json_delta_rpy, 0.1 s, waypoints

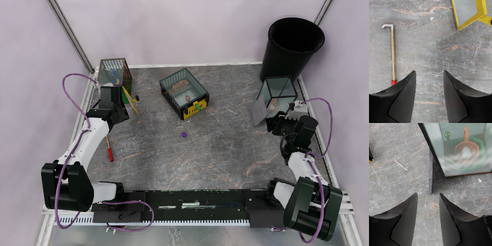R 309 -334 125, 93 14 -33, 4 -96 -29, 30. L 325 317 153, 64 25 -73, 37 -93 1, 37. Camera -176 1 949, 50 4 -86, 0 -100 -4

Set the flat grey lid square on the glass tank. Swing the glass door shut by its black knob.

{"right": {"rotation": {"roll": -0.3, "pitch": 0.0, "yaw": -0.3}}, "left": {"position": {"x": 23.8, "y": -21.8, "z": 29.3}, "rotation": {"roll": 0.7, "pitch": 2.7, "yaw": 2.5}, "grip": 0.45}}
